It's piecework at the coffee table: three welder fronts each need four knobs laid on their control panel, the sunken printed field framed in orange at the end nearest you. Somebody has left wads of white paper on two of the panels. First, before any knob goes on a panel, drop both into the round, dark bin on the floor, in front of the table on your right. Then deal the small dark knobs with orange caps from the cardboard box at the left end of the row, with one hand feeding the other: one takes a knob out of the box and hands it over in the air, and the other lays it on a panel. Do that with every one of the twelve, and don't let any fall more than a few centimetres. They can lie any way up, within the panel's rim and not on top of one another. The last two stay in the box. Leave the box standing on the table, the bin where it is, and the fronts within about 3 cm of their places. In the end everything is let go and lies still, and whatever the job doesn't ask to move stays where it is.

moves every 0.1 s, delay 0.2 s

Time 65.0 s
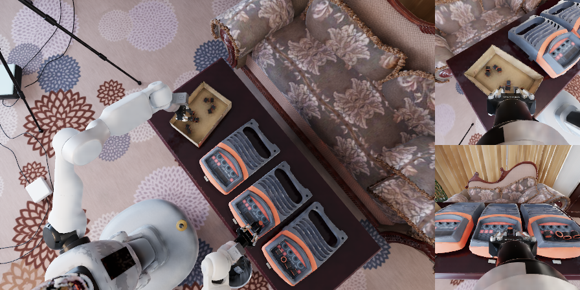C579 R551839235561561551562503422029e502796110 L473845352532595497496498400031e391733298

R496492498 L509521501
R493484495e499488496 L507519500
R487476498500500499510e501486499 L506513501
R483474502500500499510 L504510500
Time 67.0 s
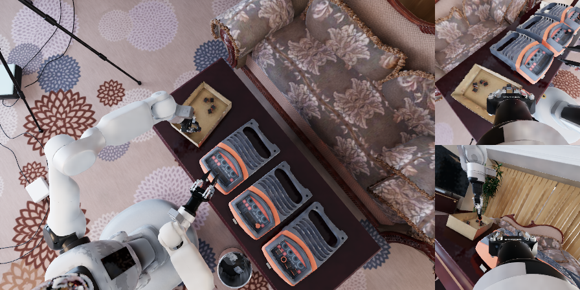C579 R499816293550509586580456458039e508800154 L484829328538592489475499403019e390721289

R494499508 L525480444501515496490e495493494
R498499503 L522482450501513497490e495496497
L516487463500507498490
L510491476500503500490
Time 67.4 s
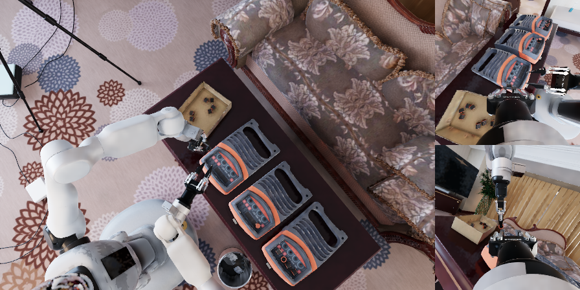C579 R496816297550509586579455459039e507800161 L494820306541589481455501411019e390717284

L505497489
Re501495501 L502499495
Re501495501
hold
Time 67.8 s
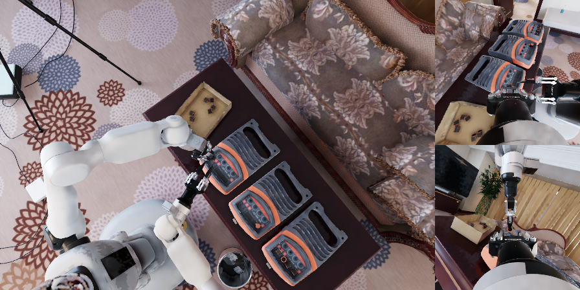C579 R496816297550509586579455459039e507800161 L497818300540589480453502412019e390715283

hold
hold
R505502509
R512503518
R514503520
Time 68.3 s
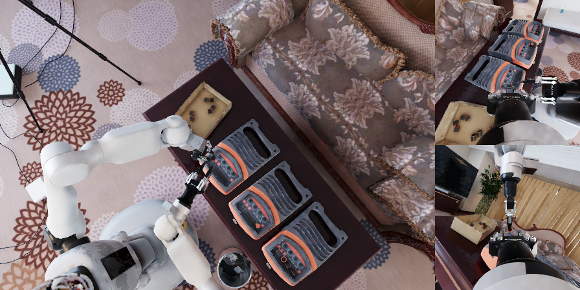C579 R496816298550509586580455459039e507799162 L497818300540590480453502412019e390715283

R514502517
R507501510500500500469
R504500503500500500469
R500499501500500500477
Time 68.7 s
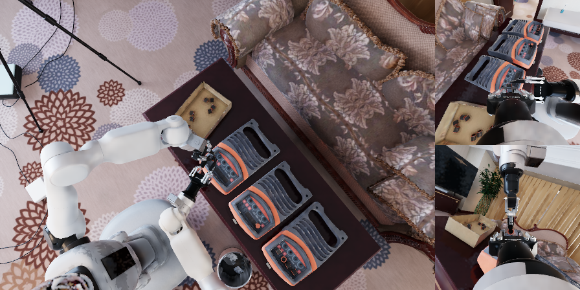C579 R501817305550509586579455459031e507799165 L497818300540590480453502412019e390715283

R499499500500500500488
R499499500500500500488
R499499500500499500488
L500500500500500500514
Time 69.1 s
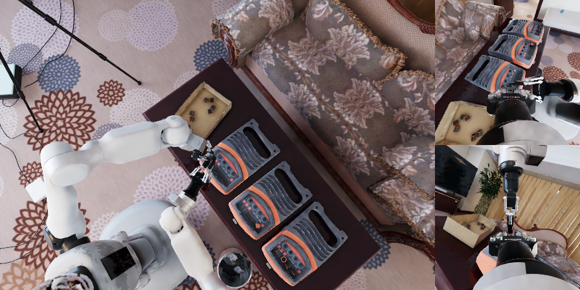C579 R501817305550510586579455459020e507799165 L497818300540590480453502412019e390715283

L500500500500500500513
R503504497 L496496505500500500510e492502506
R508510493 L491493510e488502507
R518511478500502502490 L484501526504507501500
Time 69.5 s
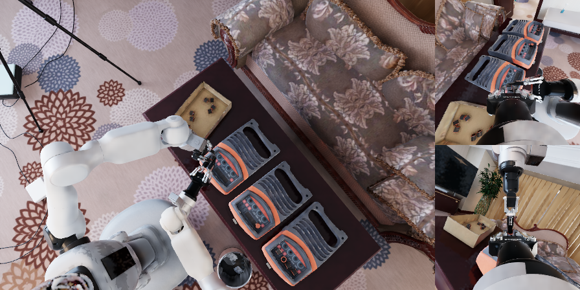C579 R501817305549509587580455459020e507799162 L496818300540589480453501412030e389716284

R526509464499504505490 L480512539508514503500
R529505454498509512490e503510459 L479519545512523506500
R530501451497513519490e500513462 L480520544516530508500
R530497450498515522490 L482518545518532509500
